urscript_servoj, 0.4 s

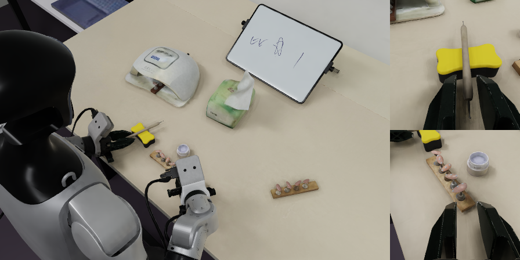R joints 8 -37 0 -38 14 39 45, 222 -87 45, 47 72 -51, 84 -55 -1, 20. L joints 23 19 -14 -33 -10 19 -4, 229 111 26, 88 -30 -37, -32 -95 0, 19. Camera -57 -358 739, 46 39 -80, 63 -77 -1
servoj([0.1451, -0.6429, 0.0064, -0.6696, 0.2367, 0.6891, 0.7863]) # right
rq_move(192) # right
servoj([0.4011, 0.3258, -0.2416, -0.5834, -0.1689, 0.3366, -0.0651]) # left
rq_move(197) # left

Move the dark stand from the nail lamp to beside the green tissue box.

servoj([-0.2985, -0.7785, -0.1862, -0.7960, 0.8754, 1.6327, 0.2229]) # right
rq_move(172) # right
servoj([0.3755, 0.3359, -0.1863, -0.7829, -0.2326, 0.5716, -0.0297]) # left
rq_move(175) # left
